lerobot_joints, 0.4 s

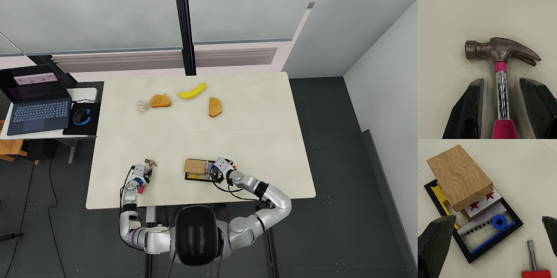R joints -49 -74 58 -26 80 31 -8, 287 -85 118, 52 54 -66, 71 -71 -1, 81. L joints -16 49 -13 24 -34 19 -28, 321 272 20, 72 -26 -65, -34 -94 -1, 33. Camera 68 -35 1104, 35 -2 -94, -7 -100 0
{"right_j1.pos": -49.4, "right_j2.pos": -73.8, "right_j3.pos": 57.9, "right_j4.pos": -26.1, "right_j5.pos": 79.7, "right_j6.pos": 31.1, "right_j7.pos": -8.2, "right_grip.pos": 99, "left_j1.pos": -15.6, "left_j2.pos": 48.6, "left_j3.pos": -12.9, "left_j4.pos": 23.9, "left_j5.pos": -33.7, "left_j6.pos": 18.8, "left_j7.pos": -28.1, "left_grip.pos": 41}

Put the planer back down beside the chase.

{"right_j1.pos": -59.4, "right_j2.pos": -63.5, "right_j3.pos": 62.7, "right_j4.pos": -14.9, "right_j5.pos": 65.2, "right_j6.pos": 33.6, "right_j7.pos": 12.9, "right_grip.pos": 100, "left_j1.pos": -13.6, "left_j2.pos": 56.3, "left_j3.pos": -8.0, "left_j4.pos": 14.3, "left_j5.pos": -40.1, "left_j6.pos": 27.3, "left_j7.pos": -28.7, "left_grip.pos": 41}
